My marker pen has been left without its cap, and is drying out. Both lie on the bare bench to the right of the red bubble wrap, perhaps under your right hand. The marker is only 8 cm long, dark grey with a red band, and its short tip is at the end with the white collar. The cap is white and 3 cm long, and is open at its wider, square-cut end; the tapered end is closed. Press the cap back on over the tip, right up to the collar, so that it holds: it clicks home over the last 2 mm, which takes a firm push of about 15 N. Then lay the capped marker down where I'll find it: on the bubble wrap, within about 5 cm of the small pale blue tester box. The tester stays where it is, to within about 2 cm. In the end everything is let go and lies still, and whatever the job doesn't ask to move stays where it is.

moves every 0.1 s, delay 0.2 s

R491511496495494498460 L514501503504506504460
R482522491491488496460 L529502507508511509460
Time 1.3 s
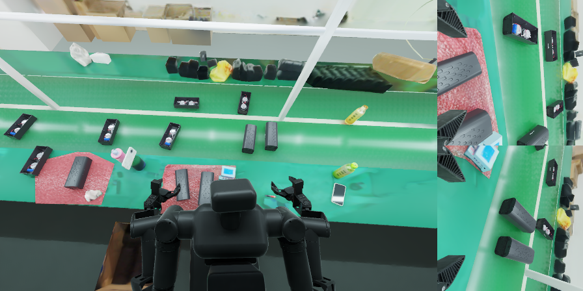C563 R592760327476557579596501528108e589717194 L431764325524559577596496474108e439723196

R479526488489485495460e545480512 L538507505508513509460e478470488
R481527486489485495460e546480515 L539507504508514508460e468471493
R487526484489486494461 L538509502508514509461
R488525484489486494472 L537508504508513509471
R490523484490485493485 L538507504508513509485e473497509
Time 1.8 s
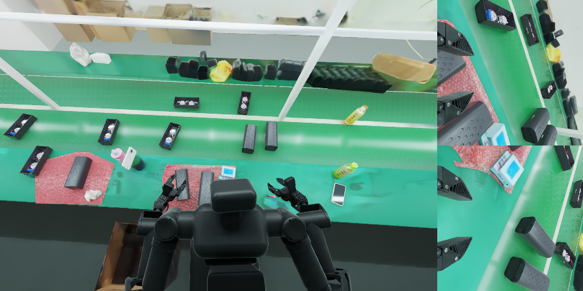C563 R584771323466570563588500548055e605712200 L445764329530550581588518456054e431715194

R492523484490485493495 L537505506509514509495e472501513
R495522483490486492500 L538506505509514509500
R498521484491485492500 L536504507509513509500
R500520484491485492500e531481532 L537503507509514509500
R504519484491486491500e529481535 L536502508510514510500
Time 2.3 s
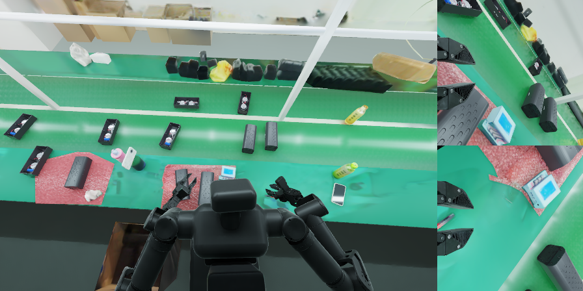C563 R581782316464584540573499568034e621706211 L463766331541542581570541442033e420715199

R508517487492486490500 L536503508510513509500
R510517488493486490500 L536503508510513509500
R511516489493485490500 L536503508510513510500
R513515489493485489500 L536501509510513510500
R516514492494486489500 L536501509510513509500
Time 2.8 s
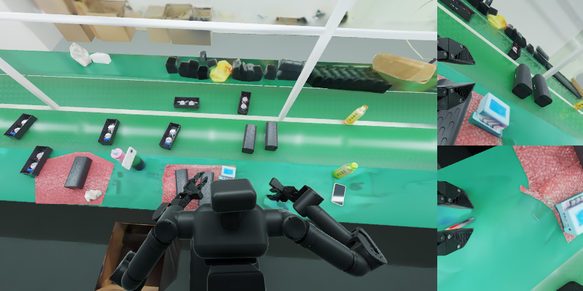C563 R584791309471594519553499585034e635698228 L482768335553537576546563438032e412723211

R516513493494486489500 L536502508510514509500
R519511497495486489500 L536503508509514510500
R519510499496485489500 L535502509510513510500
R521509502497486488500 L536501509510513510500
R521508503496486488500 L536502509510514510500
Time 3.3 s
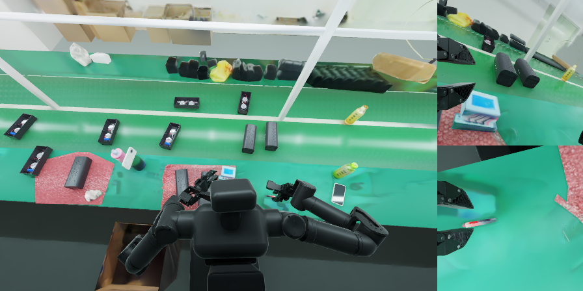C563 R593797307488599505530499595034e641691245 L500770338564534569518580443032e410733224

R512505501497492494500 L521499506506508505500
R503502499 L517500506505506505500
L521502505506508506500
L522500506507508505500
L512501504504505503500
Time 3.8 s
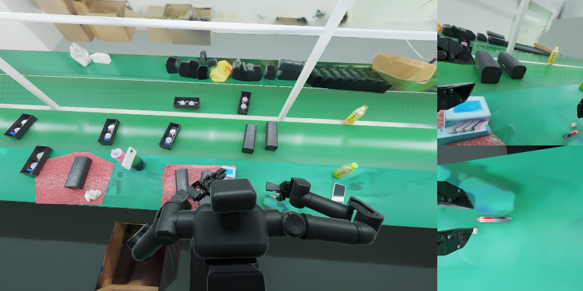C563 R599800309500600500515500599034e642689255 L513771340571535561497588453032e412741236

L510501503503504503500
L511501503503504504500
L512500503503504503500
L509500503503503502500
L507501503502503502500
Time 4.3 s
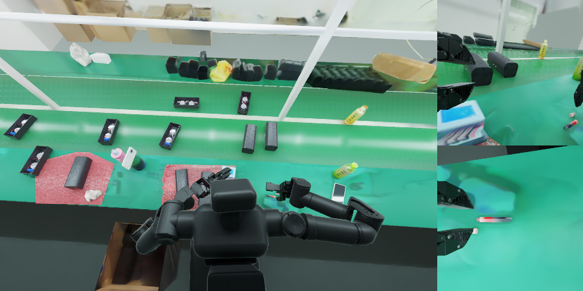C563 R599800308500600500515500599034e642689255 L520771342575535557487591461032e414744242

L506500502501502502500
L505500502502502502500
L506500501502502501500
L505500502502502501500
L504500502
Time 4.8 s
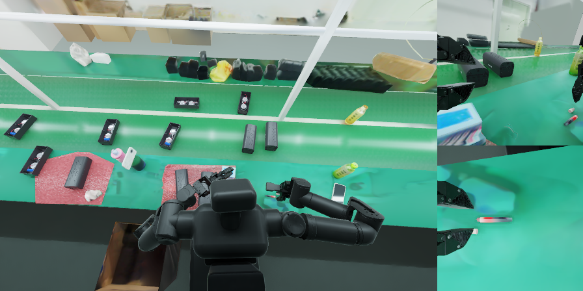C563 R600800308500600500515500599034e642689255 L524772342576536554482592465032e416746246

L502500502
hold
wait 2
R499502500
R498504500
R497506501
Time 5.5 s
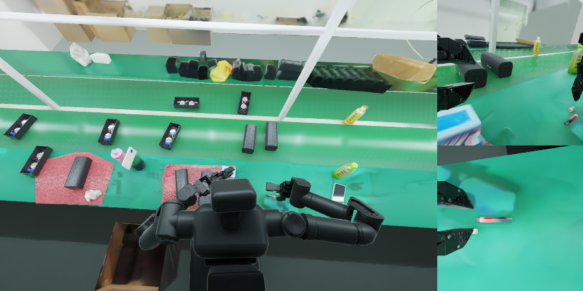C563 R599800308500600499515501599034e642689255 L525772343576536554481592466032e416747247

R499504502
R499503502
R498504503
R498505503
R499503502
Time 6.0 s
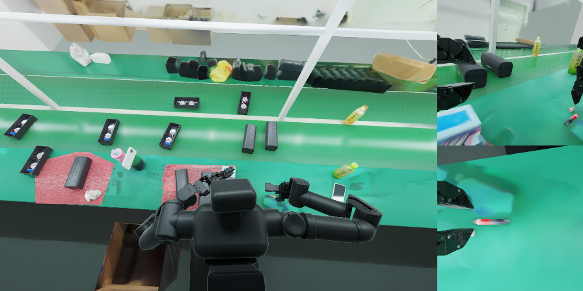C563 R598802308499600499515501599034e642689258 L525772343576536554481592466032e416747247

R499503502
R498505502
R498505503
R499503502
R499503502
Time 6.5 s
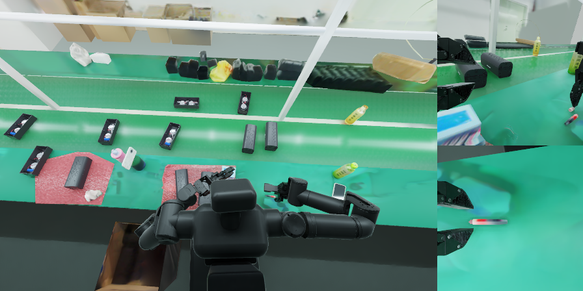C563 R597804308499600499515501599034e642689261 L525772343576535554481592466032e416747247

R498505502
R498505503
R499503503
R500504502
R499505502
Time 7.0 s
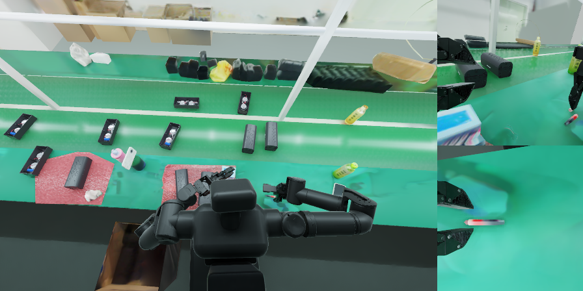C563 R596806308499600499515501599034e642688265 L525772343576535554481592466032e416747247

R498505501
R498504501
R499505500
R499505501
R499506500
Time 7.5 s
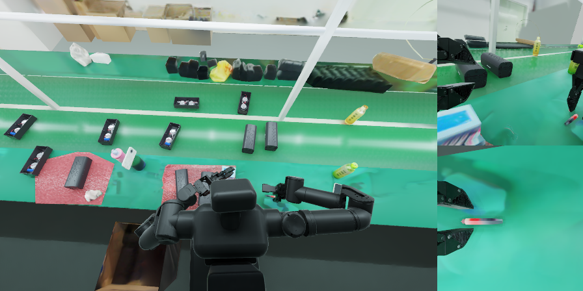C563 R596808308500600499516501599034e641688269 L525772343576535554481592466032e416747247

R499504501
R499504501
R499505501
R500506501
R500504501
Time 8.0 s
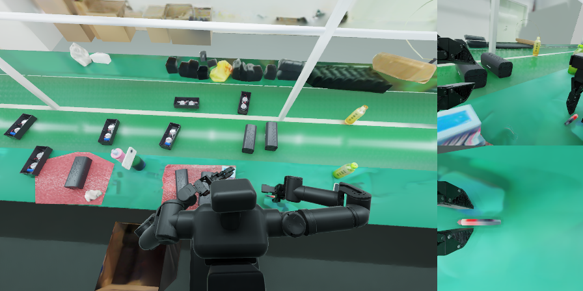C563 R595811308500600499516501599034e641688272 L525772343576535554481592466032e416747247

R500503502
R499502502
R500502502
R500502502
R500502502
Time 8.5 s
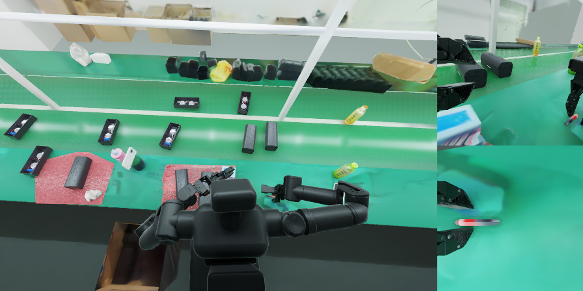C563 R595813308500600499515501599034e640688274 L525772343576535554481592466032e416747247

R500503501
R500500500
hold
R500499500
hold
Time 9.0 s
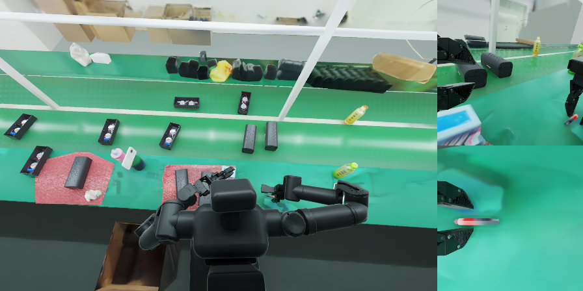C563 R595813308500600499515501599034e640688274 L525772343576535554481592466032e416747247

hold
hold
hold
R500500500500500500467
R500500500500500500467
R501500501500500500478
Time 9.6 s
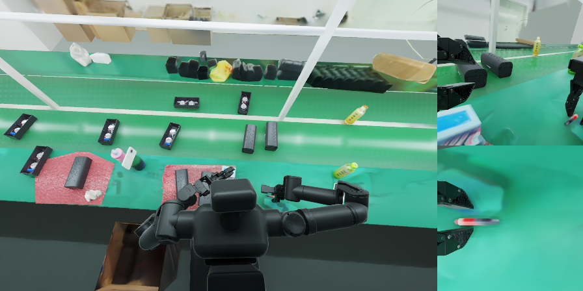C563 R595813308500600499515501599029e640688274 L525772343576535554481592466032e416747247

R500500500500500500490
R500499500500500500490
R500499500500500500490
R499485502500499501490 L510503500
R497470504500499502490 L520506500
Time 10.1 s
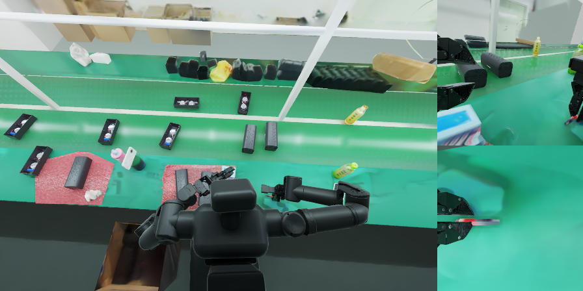C563 R595812308500600499515501599011e641688272 L525772343576535554481592466032e417747247

R496467506501500503490 L522507500
R492472515502499504490 L522507500
R487476523502498504490 L523508501
R487478526502497503490 L522507500
R485484528501497503490 L521507501
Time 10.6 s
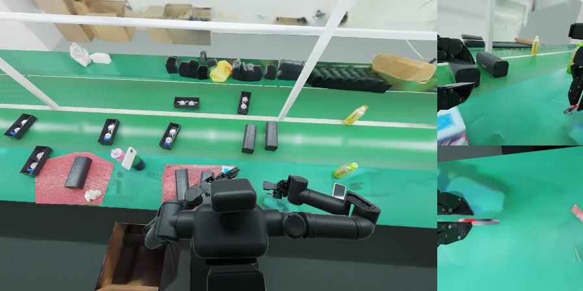C563 R594800311496600499513502599011e642688262 L535775343576535554481592467032e424751248

R483489532501497503490 L522508501
R486490536503497503490 L521507500
R485490535503497503490 L522507500
R484491535502498503490 L523508501
R485491535502497503490 L522507501
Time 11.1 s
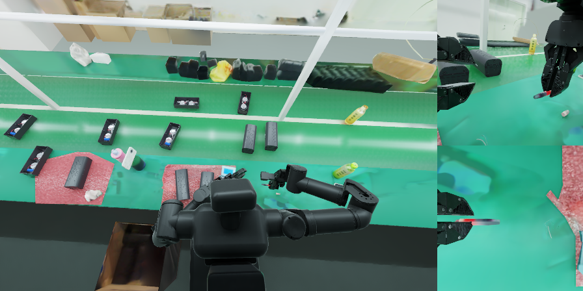C563 R586793324489599499508502600011e641685273 L546778343576535554481592467032e434755250

R484491534502497503490 L511504500
R483492531501498503490 L503501500e496500508
R484493529501498502490 Le493499508
R490496519
R488496512501498501490
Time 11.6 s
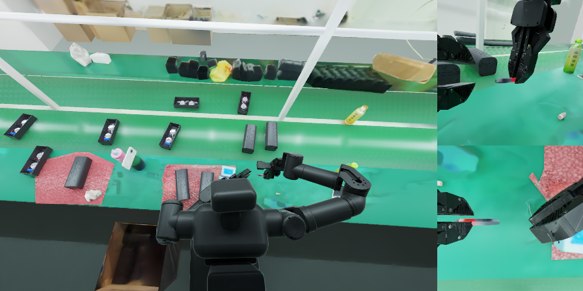C563 R578789340484599499504502600011e637681286 L553780343576535554481592466032e439756252

R485497508501498502490
R486497508
R489497506501499502490
R491497506 Le494499506
R492498505 Le494499507
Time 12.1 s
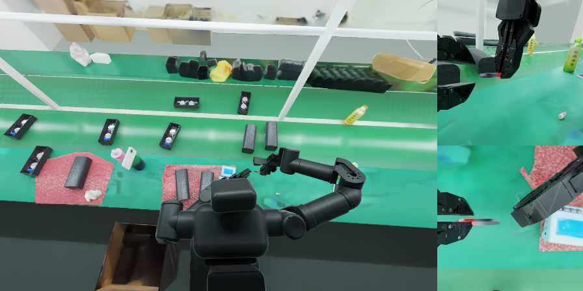C563 R572787345481598499502501600011e634679292 L553780343576535554481592467032e438756253

R493499505
R494499504500499501490
R495499504
R495499503
R494499502
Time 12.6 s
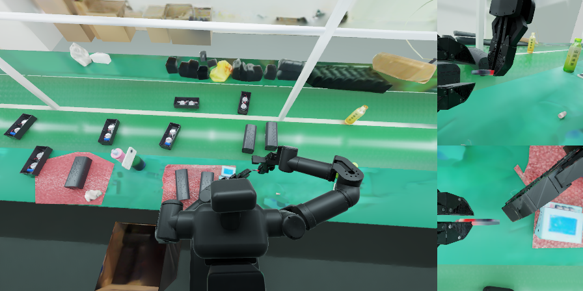C563 R569786347480598500501501600011e633679295 L552781343576536554481592466032e437756254

R496500501
R498500501
hold
hold
hold
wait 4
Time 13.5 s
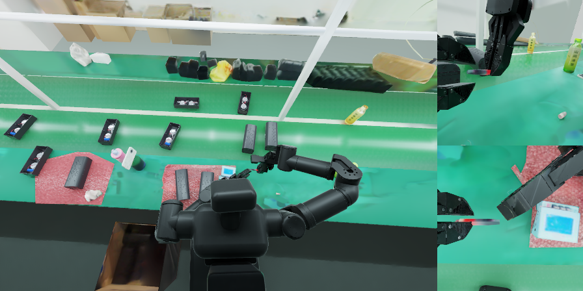C563 R568786347480598499501501600011e632679296 L553781343576535554481592466032e437756255

L506502505
L512504509
L513505509
L508504505
L506504504e501500511
L507504504e501500513
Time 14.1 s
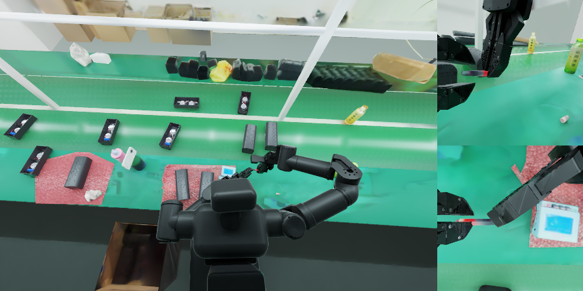C563 R567786347480598499501501600011e632679296 L556782345576535554481592466032e440757257

L506504504
L505503504
L505502504
L505502503
L505503502
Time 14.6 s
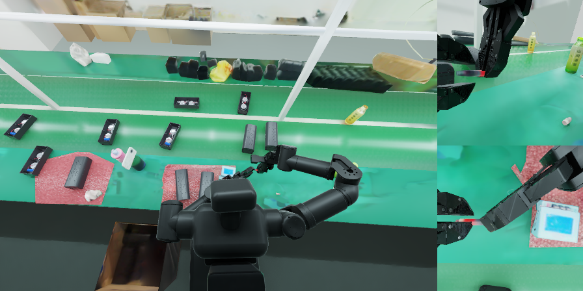C563 R567786347480598499501501600011e632679296 L559783347576535554481592467032e441757262

L505503503e499499511
L503502502e496499512
L501501501500501501467
L500502499500501501467
L500501500500500501478
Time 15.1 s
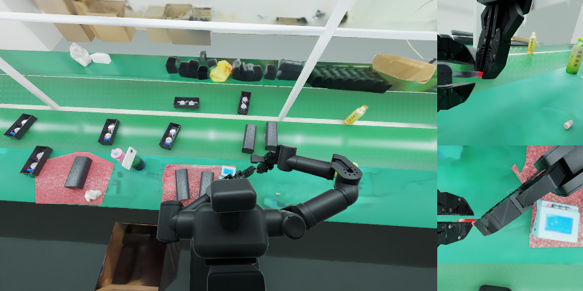C563 R567786347480598499501501600011e632679296 L561783349576535554481592466027e442757265

L500500499500500501490
L500501499500500500490
L500501500500500500490
L500500500
hold
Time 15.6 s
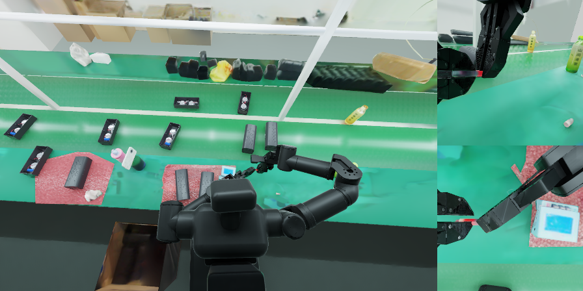C563 R567786347480598499501501600011e632679296 L561784349576536554480592467011e442756265

hold
hold
R500500500500500500523
R501500500500500500523
R501500500500500500519
R500500500500500500507
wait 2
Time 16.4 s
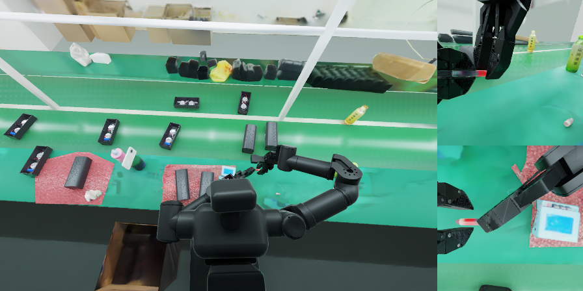C563 R568786347480598499501501600031e632679296 L561784349576536554480592466011e442756265

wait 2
R515498500
R530496499
R537496498
R525497499
R521503491
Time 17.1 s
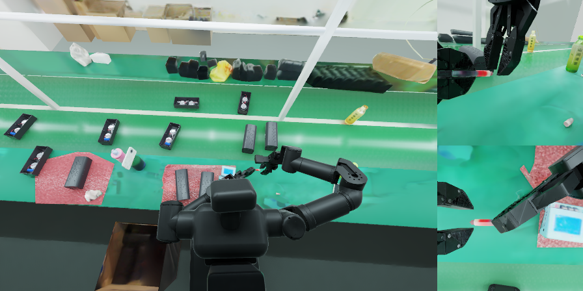C563 R575785347480598499500501600032e635679290 L561784349576536554480592466011e442756265

R523508482500501499500
R526512475499502498500
R515507483
R512509482499502499500
R516512477500502497500
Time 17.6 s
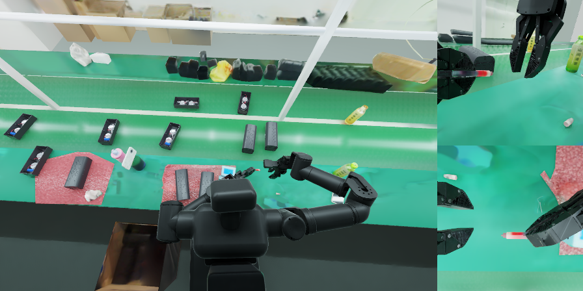C563 R588788340482598500502500600032e640683276 L561784349576536554480592466011e442756265

R520516470499503497500
R512512477
R513512477498502498500
R516514475499503495500
R518517470498504495500
